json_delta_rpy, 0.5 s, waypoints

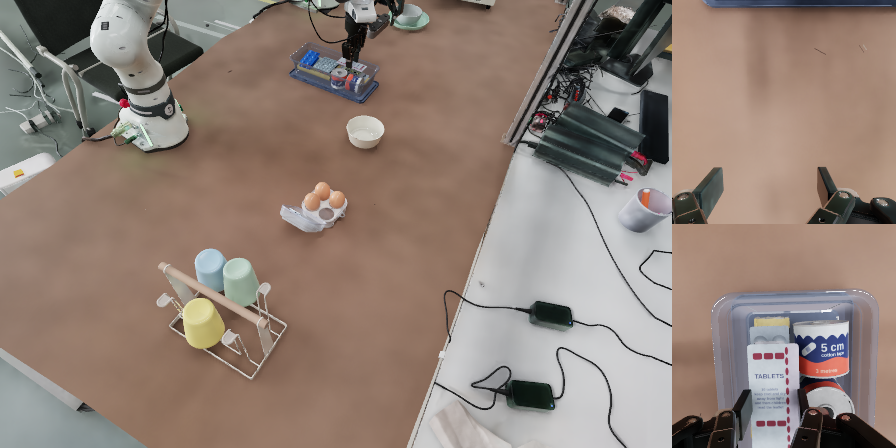R 380 25 87, -1 -1 -100, -4 -100 1, 43. L 388 258 133, 0 1 -100, -100 2 0, 80. Camera 884 -1138 848, -24 54 -81, 89 46 4

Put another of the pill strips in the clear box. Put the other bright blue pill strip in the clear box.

{"right": {"position": {"x": 5.3, "y": 5.0, "z": -13.7}, "rotation": {"roll": 0.2, "pitch": -0.7, "yaw": 0.4}, "grip": 0.03}, "left": {"position": {"x": -0.6, "y": -3.7, "z": -1.0}, "rotation": {"roll": -0.4, "pitch": 0.4, "yaw": -0.1}}}
